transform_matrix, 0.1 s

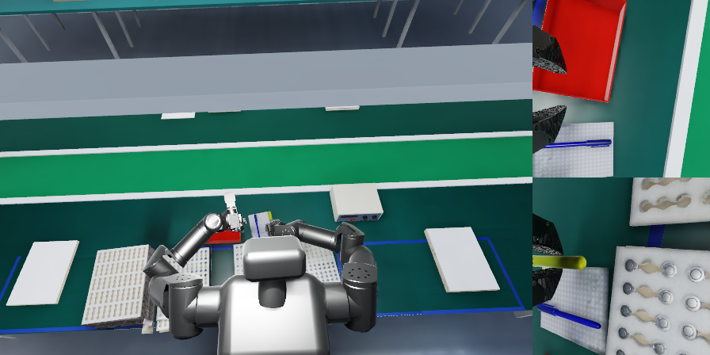R 487 -18 48, 52 8 -85, -16 99 -1, 15. L 466 163 122, 34 6 -94, 17 -98 1, 39. Camera -132 3 1427, 56 0 -83, -3 -100 -2
right matrix: -0.840 -0.164 0.517 0.487 -0.145 0.986 0.078 -0.018 -0.523 -0.010 -0.852 0.048; gripper: 0.015
left matrix: 0.923 0.174 0.343 0.466 0.165 -0.985 0.056 0.163 0.348 0.005 -0.938 0.122; gripper: 0.039

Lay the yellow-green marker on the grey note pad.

right matrix: -0.836 -0.177 0.520 0.479 -0.150 0.984 0.094 0.019 -0.528 0.000 -0.849 0.036; gripper: 0.000
left matrix: 0.923 0.173 0.344 0.466 0.164 -0.985 0.055 0.163 0.348 0.006 -0.937 0.122; gripper: 0.040
